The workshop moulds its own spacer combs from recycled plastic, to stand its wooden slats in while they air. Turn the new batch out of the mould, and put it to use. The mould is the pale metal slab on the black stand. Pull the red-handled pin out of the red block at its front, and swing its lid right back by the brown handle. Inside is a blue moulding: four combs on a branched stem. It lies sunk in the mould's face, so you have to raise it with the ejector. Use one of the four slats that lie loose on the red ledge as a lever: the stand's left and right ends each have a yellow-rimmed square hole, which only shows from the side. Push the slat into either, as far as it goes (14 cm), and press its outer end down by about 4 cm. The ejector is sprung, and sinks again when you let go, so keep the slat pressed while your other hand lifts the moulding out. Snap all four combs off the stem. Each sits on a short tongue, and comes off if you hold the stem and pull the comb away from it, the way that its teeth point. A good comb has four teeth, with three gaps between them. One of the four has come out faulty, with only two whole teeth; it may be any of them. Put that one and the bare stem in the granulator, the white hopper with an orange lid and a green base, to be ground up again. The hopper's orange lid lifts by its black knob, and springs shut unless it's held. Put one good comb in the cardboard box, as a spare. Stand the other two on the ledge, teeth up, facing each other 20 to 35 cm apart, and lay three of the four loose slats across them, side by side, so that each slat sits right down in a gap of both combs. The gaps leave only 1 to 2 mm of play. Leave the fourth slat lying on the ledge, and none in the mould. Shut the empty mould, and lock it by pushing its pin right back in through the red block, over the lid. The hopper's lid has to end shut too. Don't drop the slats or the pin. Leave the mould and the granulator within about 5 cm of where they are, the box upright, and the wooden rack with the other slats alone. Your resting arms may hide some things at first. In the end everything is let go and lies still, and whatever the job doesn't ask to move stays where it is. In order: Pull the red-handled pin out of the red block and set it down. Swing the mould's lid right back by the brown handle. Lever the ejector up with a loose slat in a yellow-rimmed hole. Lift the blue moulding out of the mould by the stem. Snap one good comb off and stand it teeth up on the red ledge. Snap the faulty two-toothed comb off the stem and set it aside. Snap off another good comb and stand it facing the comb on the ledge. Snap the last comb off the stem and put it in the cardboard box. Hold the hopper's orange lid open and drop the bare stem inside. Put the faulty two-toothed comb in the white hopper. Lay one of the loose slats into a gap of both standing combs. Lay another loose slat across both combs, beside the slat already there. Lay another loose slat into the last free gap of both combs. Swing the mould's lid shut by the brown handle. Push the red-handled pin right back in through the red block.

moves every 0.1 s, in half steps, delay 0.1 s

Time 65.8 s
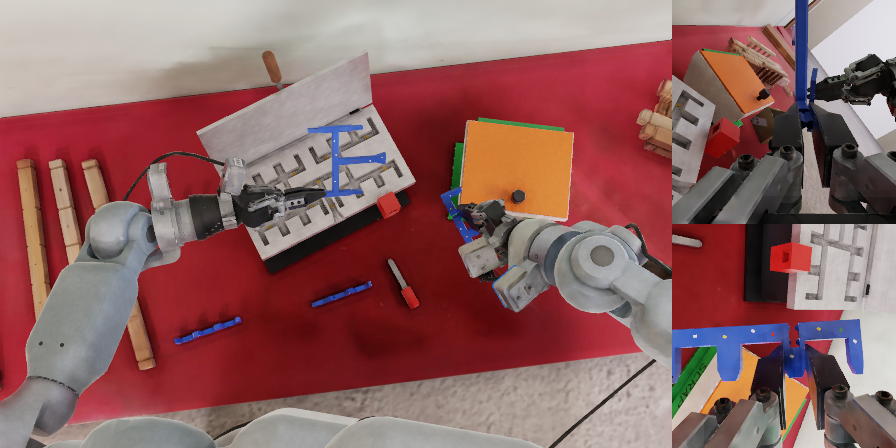C578 R550793314463581545451442565014e646706225 L496784319597506522519422441008e403745222

R628540475499550494490
R625546471495568507490
R620550468494584520490
R617548475495596527490
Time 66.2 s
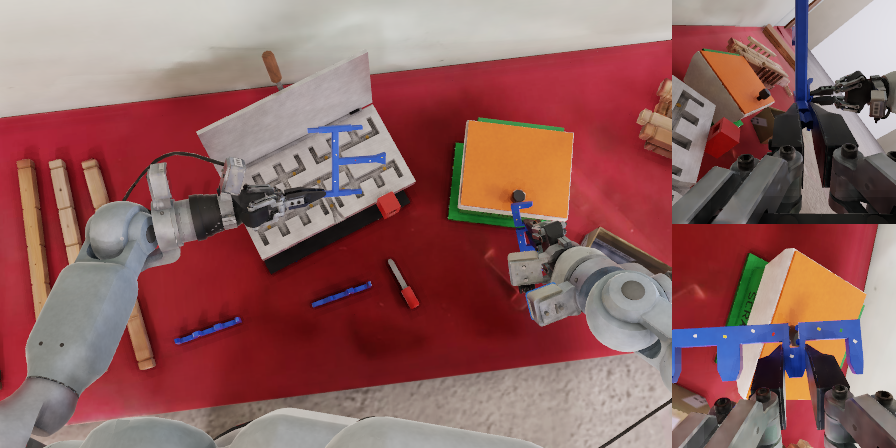C578 R577801310484582554481443580014e649702213 L496784319597506522519422441008e403745222

R609550474494598532490
R602548478494596534490
R598544483495596536490e495516476
R595542483495598536490
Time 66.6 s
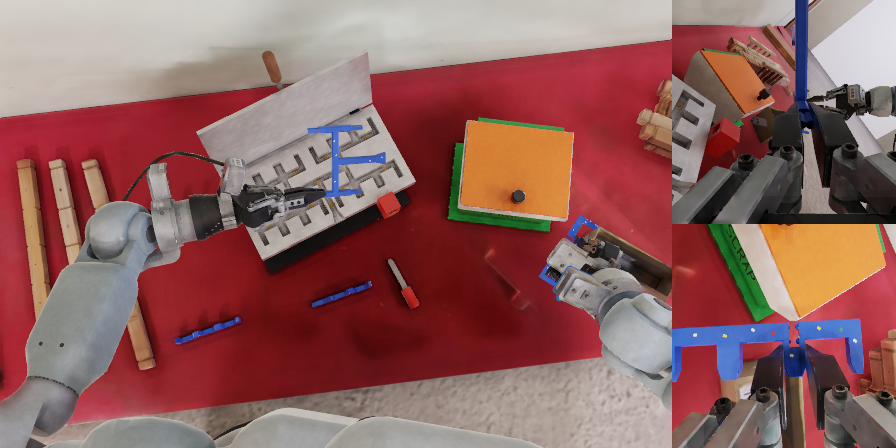C578 R601812305506584554560454565014e648704205 L496784319597506522519422441008e403745222

R591540486497600537490
R591540486497600537490
R593540486497596535490
R592538490499594535490
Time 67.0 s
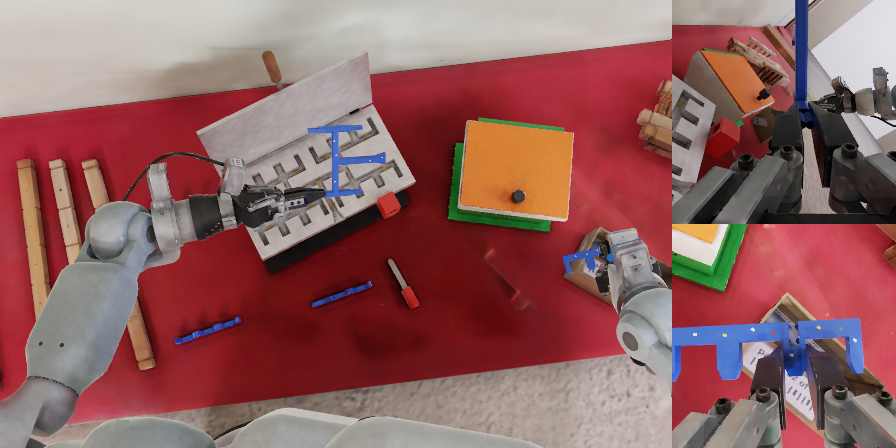C578 R619821301517589542598480505014e647708201 L496784319597506522519422441008e403745222

R582532490498582531490e496510501
R572528492497570525490e497508505
R553530500499548516490
R535534503500532510490
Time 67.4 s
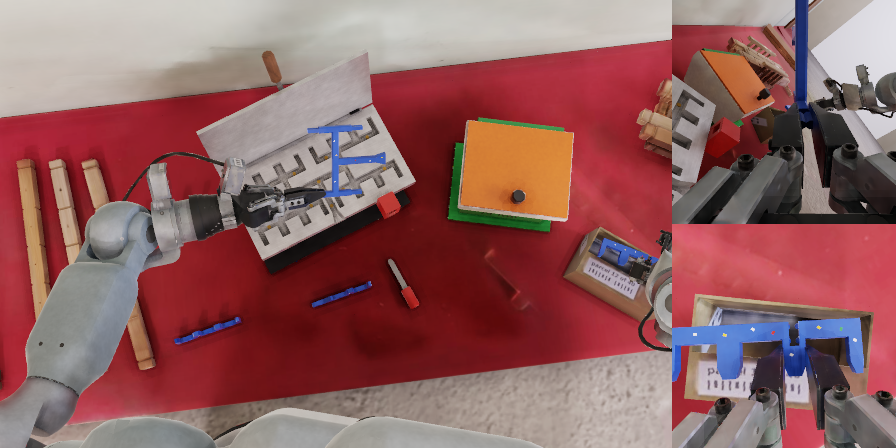C578 R633828299518593531590498456014e645712201 L496784319597506522519422441008e403745222

R514536499499516506490
R504530501
R498516502
R498506498
